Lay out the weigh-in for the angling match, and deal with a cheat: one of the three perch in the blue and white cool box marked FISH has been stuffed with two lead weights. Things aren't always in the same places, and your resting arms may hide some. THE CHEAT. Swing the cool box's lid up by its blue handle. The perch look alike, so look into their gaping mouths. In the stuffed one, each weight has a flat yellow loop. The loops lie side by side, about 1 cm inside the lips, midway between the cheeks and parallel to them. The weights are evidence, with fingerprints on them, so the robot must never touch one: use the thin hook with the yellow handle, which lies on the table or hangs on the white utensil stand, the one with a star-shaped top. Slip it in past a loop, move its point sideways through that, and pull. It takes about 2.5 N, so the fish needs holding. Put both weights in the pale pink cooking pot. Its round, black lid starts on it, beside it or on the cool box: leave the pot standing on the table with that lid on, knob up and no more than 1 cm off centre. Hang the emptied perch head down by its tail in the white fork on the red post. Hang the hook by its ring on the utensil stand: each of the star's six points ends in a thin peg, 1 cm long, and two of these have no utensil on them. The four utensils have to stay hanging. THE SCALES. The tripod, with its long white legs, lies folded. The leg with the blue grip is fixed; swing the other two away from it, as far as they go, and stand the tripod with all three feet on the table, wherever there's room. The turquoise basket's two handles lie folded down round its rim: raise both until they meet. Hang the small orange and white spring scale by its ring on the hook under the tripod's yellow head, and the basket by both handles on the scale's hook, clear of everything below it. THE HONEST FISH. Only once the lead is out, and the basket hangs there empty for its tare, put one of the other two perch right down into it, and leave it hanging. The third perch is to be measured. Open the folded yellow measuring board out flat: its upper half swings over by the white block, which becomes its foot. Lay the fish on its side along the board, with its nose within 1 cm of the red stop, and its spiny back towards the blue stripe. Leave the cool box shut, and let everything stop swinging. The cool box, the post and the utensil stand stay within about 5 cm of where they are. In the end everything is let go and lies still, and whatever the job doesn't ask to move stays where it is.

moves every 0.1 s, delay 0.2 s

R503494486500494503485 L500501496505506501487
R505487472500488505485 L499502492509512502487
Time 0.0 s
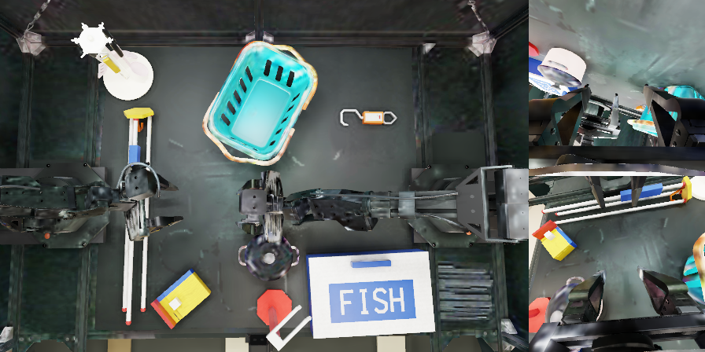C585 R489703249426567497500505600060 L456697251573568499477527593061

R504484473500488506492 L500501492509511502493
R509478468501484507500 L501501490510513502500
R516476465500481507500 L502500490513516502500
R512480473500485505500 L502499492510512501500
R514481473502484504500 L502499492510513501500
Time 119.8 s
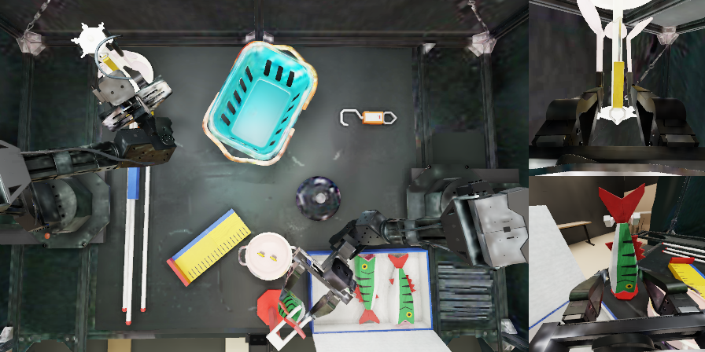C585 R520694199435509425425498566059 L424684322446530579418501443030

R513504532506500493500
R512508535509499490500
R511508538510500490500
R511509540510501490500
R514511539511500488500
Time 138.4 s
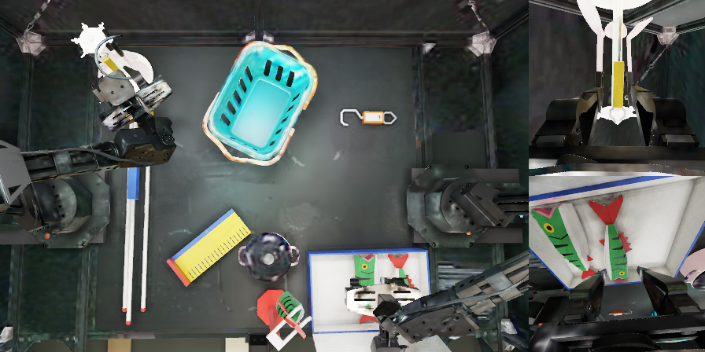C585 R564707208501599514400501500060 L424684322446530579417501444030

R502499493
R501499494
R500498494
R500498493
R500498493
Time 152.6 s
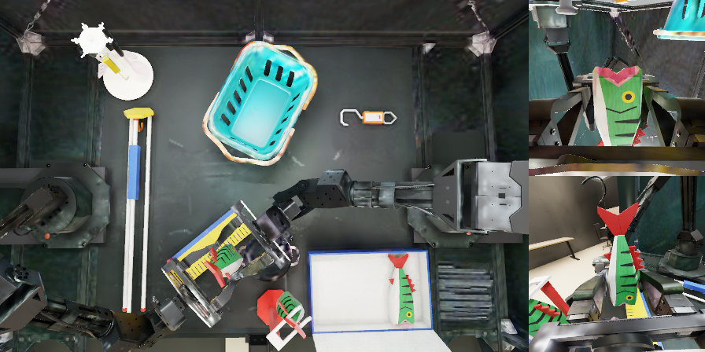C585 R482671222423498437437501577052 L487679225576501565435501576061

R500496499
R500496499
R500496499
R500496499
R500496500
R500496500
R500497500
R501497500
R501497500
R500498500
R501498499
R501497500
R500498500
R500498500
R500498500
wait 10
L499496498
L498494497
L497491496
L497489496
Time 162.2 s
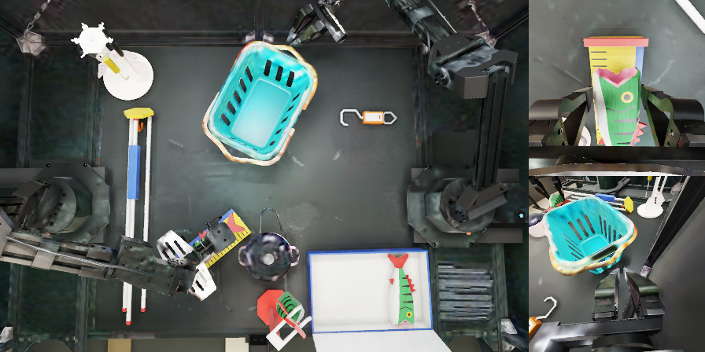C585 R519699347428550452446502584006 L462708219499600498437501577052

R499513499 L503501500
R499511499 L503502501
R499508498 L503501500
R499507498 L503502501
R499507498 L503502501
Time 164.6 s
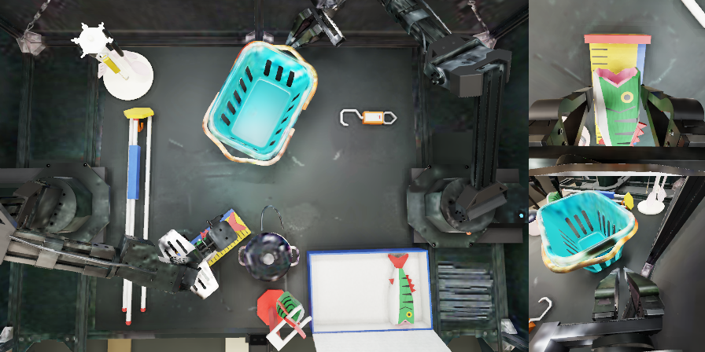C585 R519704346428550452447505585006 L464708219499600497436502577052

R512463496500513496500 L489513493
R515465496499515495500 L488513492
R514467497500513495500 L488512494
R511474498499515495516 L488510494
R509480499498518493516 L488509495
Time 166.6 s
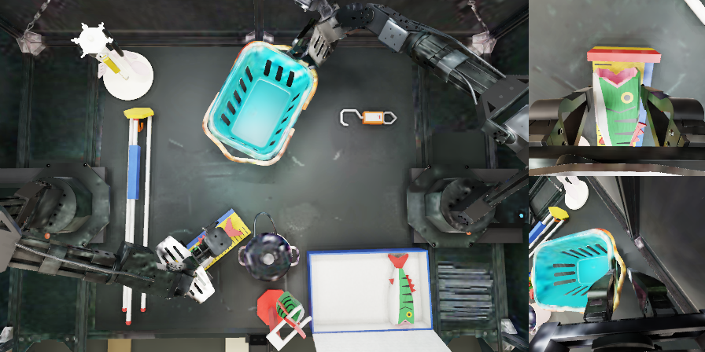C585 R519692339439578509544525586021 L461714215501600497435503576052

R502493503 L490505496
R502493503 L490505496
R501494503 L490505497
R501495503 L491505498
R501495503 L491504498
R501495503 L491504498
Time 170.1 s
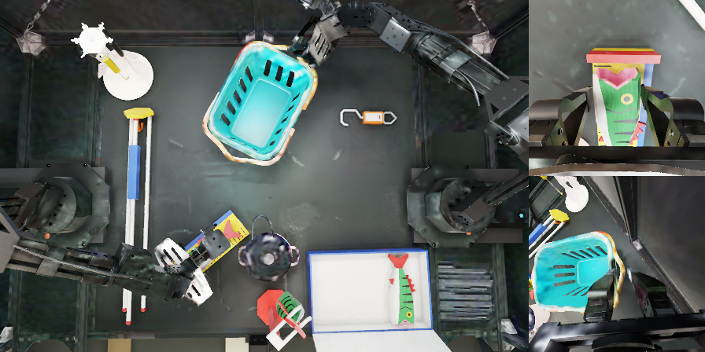C585 R519690341438577511545523586021 L460714214500600497436502577052

R497513500 L499498498
R497513499 L498498498
R497513499 L497498497
R497513498 L498500497
R497513498 L499501498
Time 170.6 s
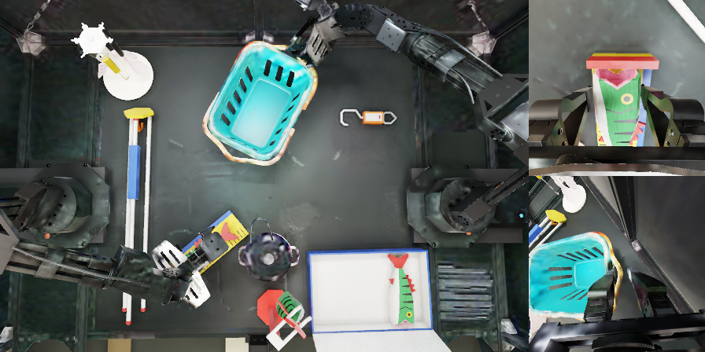C585 R518693342438577512545523586021 L458714213499600498436501577052

R497512497
R498510496
R498508496
R498508496
R498508496
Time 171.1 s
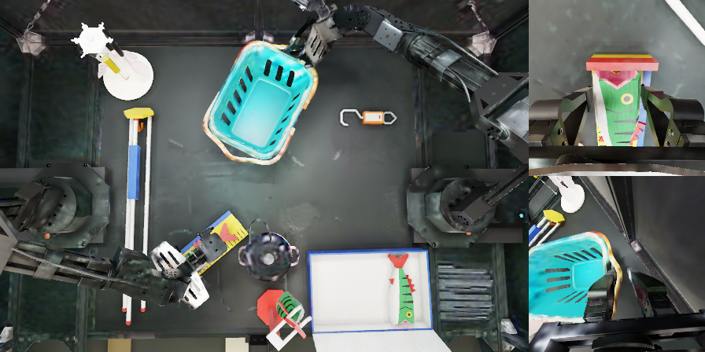C585 R518695342437577512545523586021 L458714213499600498436501577052

R498508496
R498508496
R498508496
R499507496
R499507496
R499506497
R499506496
R499506496
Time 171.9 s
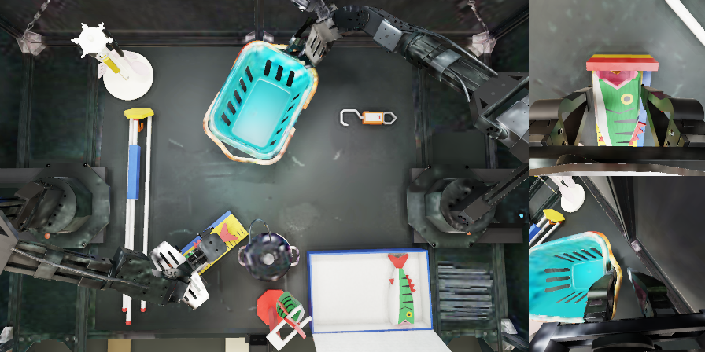C585 R518695342437577512545523586021 L458714213499600498436501577052

R499506496
R499506496
R499506496
R499506496
R499506496
R499506496 L500501500500500500514
R499506496 L500501500500500500509
R499506496 L501500499500500499507
R499506496 L504498501
R499506496 L505498502
R499506496 L505497502
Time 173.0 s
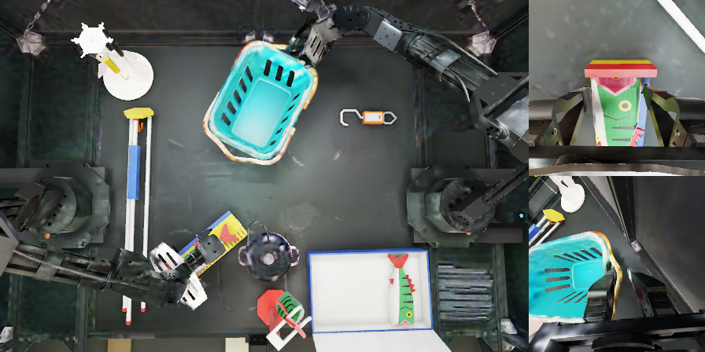C585 R518695342437577512545523586021 L456715212498600498436501577060

R500505496 L506482503
R502504496 L506467504501500498500
R503502496 L509455504501499497500
R503502497 L510464503500499496500
R505501497 L518473514505496492500
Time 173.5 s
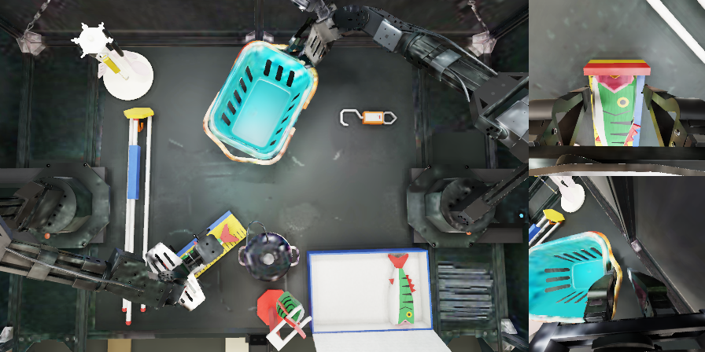C585 R518695342437577512545523586021 L456709213497600499436499577060

R507499497 L526477526511493488500
R507499497 L523481522509495489500
R507502497 L522483524510495488500
R506503498 L524485530513494487500
R506505499 L524486534515493485500
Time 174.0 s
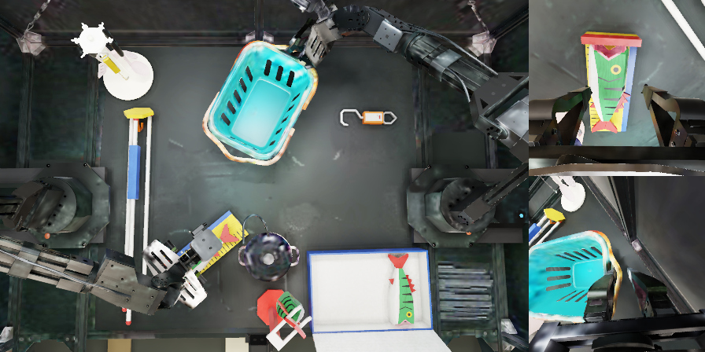C585 R518695342437577511544523586021 L460703220506599512430496572060

R506506498 L521488536517494484500
R506506498 L518491536518495484460
R506506498 L517493535518496485460
R505505498 L519495537517496484462
R505505498 L520498539517496485481
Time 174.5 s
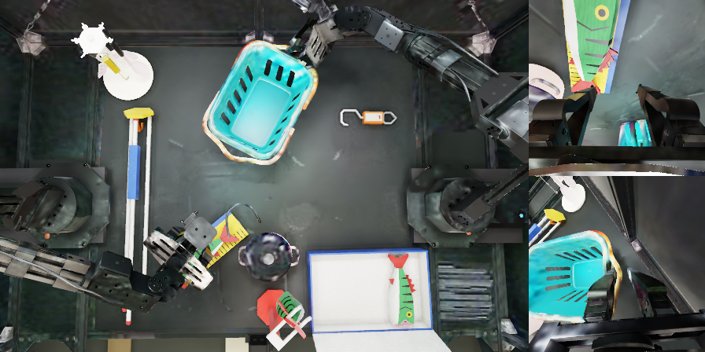C585 R518695342437577512544524586021 L467700234522590537422494562028

R505505498 L522500540517496485493
R505505498 L524501542516495486500
R505506497 L520499535512496490500
R505504498 L519499537511495491500
R505504498 L519499539511494490500
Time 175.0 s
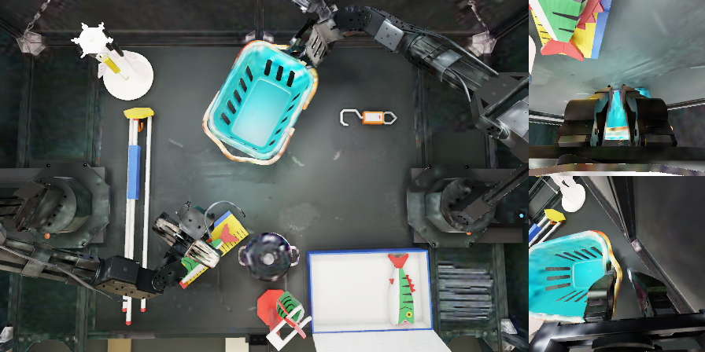C585 R518695342437577512544524586021 L474702249535574558416497555007

R505505498 L518500540511494490500
R505505498 L513498529507496494500
R505505498 L510497525507497495500
R505505498 L509496524507497495500
R505505498 L508497525507497495500
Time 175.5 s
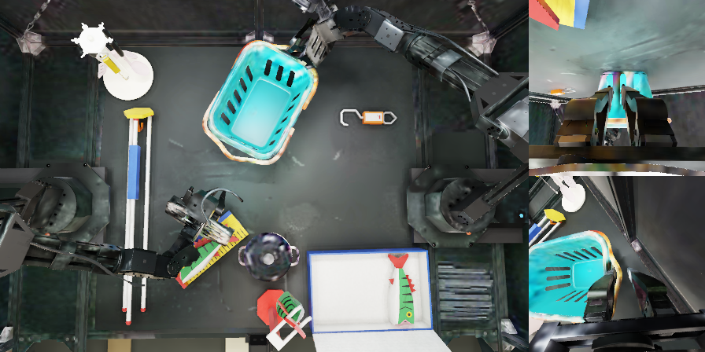C585 R518695342437577512544524586021 L479703259538563568413500549007

R505505498 L507496523506497496500
R505505498 L506496520505497497500
R505505498 L505495518504497497500
R505505498 L505495517504498497500
R505505498 L505496517504498497500
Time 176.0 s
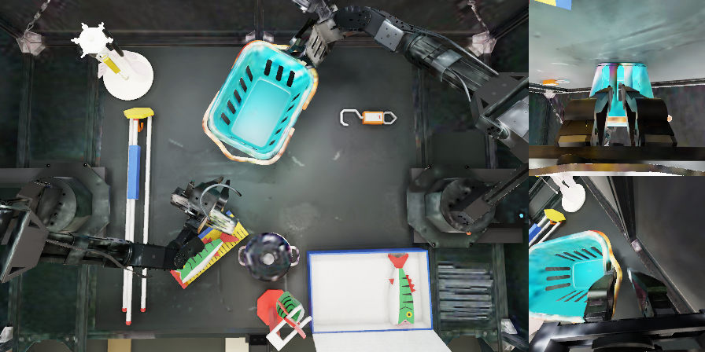C585 R518695342437577512544524586021 L481704266539556573412501547007

R505505498 L505496517504497497500
R505505498 L504496516504497498500
R505505498 L502495513503498499500
R505505498 L502495511
R505504498 L502494509
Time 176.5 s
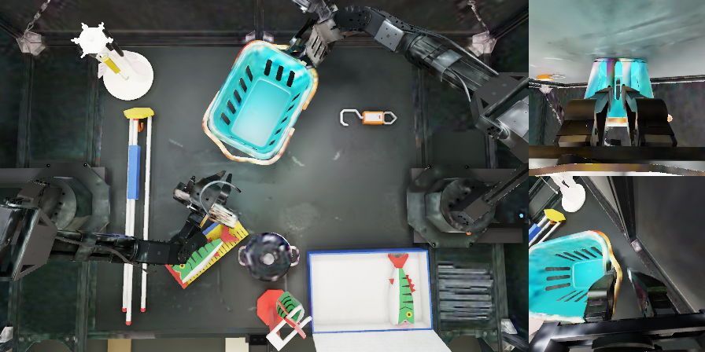C585 R518695342437577512544524586021 L482704269539552576411501546007

R505505498 L502495509
R505505498 L502495509
R505505498 L502495508
R505505498 L502495508
R505505498 L502495508
R505505498 L501495508
R505505498 L501495508
R505505498 L501496507
R505505498 L501496506
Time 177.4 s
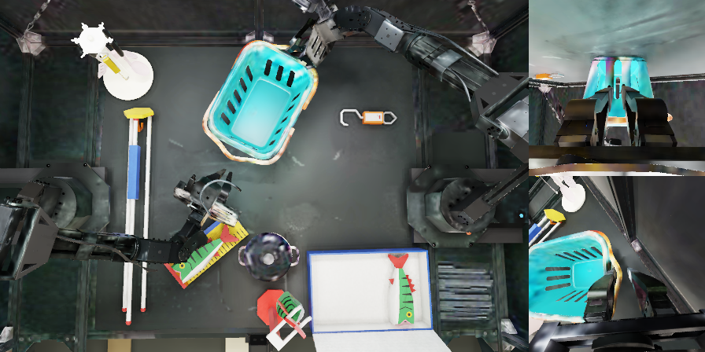C585 R518695342437577512544524586021 L482704270539552576411501545007

R505505498 L501496506
R505505498 L501496505
R505505498 L502496505
R505505498 L501496504
R505504498 L501496503
R505505498 L501496503
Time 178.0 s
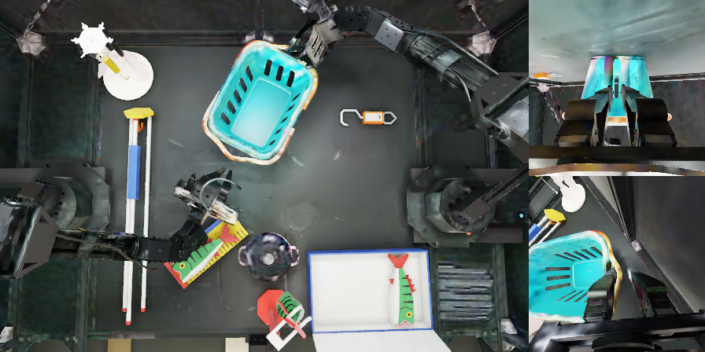C585 R518695342437577512544524586021 L482704271539552576411501545007

R505505498 L501496503
R505505498 L501497503
R505505498 L501497503
R505505498 L501497502
R505505498 L501497502
R505505498 L501497502
R505505498 L501497502
R505505498 L501497502
R505505498 L501497502
R505505498 L501497501
R505505498 L501498500
R505505498 L501498500
R505505498 L501498500
R505505498 L501498499
R505505498 L501498499
R505505498 L501498500
R505504498 L501498500
R505505498 L501498499
R504505498 L501498499
R505505498 L501498500
R504505498 L501498500
R505505498 L501498499
R502504497499500498495 L501498499
R499503497499500498495 L501498500
R499504496499500498494 L501498499
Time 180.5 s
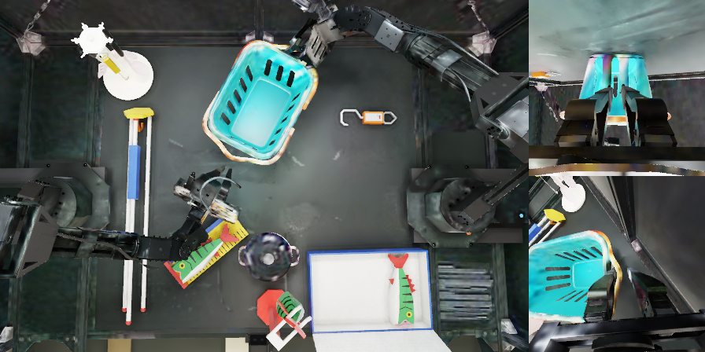C585 R518695342437577512544523586020 L482704272539551577410501544007

R499504496499499499494 L501498499
R498503496499499499494 L501498500
R498503497499499499495 L501498500
R498503497500499499495 L501498499
R499502497 L501498499
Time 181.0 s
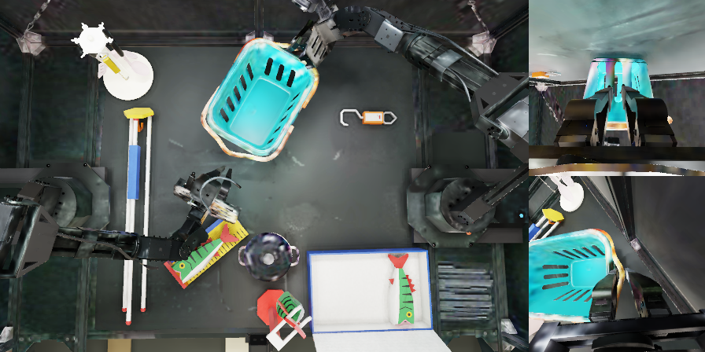C585 R519696342438577512545524586011 L482704272539551577410501544007

R499502497 L501498499
R499503497 L501498500
R498491496506499496507 L501498500
R498478496512499492500 L501498499
R497467494518499490500 L501498499
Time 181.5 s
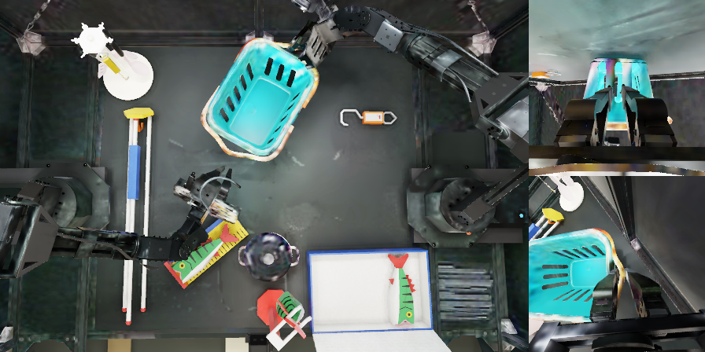C585 R519695342439578513546522586011 L482704272539551577410501544007

R497458494520500491500 L501498499
R494455490521499492500
R492454487520498493500
R490457484518499494500
R490459482516499496500
